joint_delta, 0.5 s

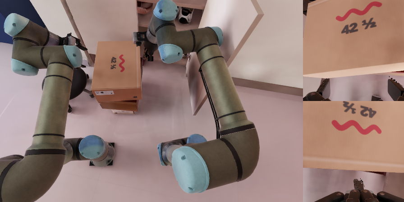R joints 102 -106 94 -96 -80 96, 399 -3 431, 25 24 -94, 95 10 29, 0. L joints 92 -113 105 -103 -115 -88, 397 305 419, 32 -41 -85, -94 0 -35, 88. Camera -189 -9 1041, 48 -3 -88, -2 -100 2

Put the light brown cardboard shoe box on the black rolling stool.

R487517490502524521500 L514503503495488489500
